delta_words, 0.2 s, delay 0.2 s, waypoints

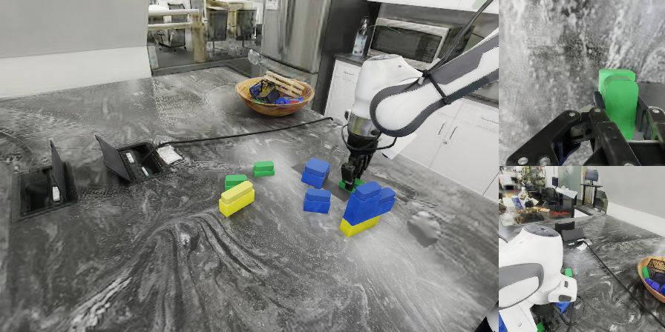R 315 478 607, 5 100 -5, -72 0 -70, 31. Camera 499, 2 57 82, 100 -4 0

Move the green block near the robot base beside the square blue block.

R left 2 near 2 tipaway 0 close 31
